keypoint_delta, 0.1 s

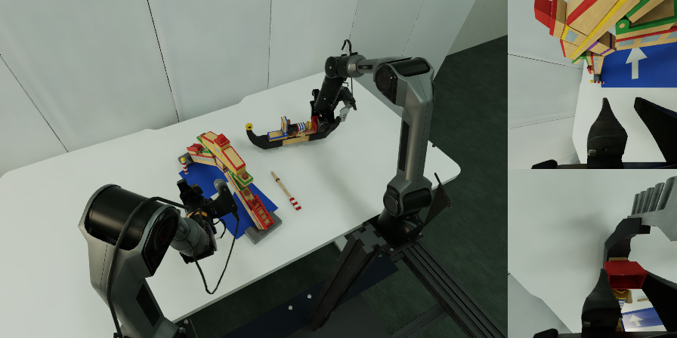R 221 714 784, -10 99 4, 22 6 -97, 52. L -147 674 458, -17 49 85, 41 82 -39, 45. Camera 804, 0 78 63, 100 0 0

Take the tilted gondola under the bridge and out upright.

R501502496509504450492496529 L500507497501508492503510497
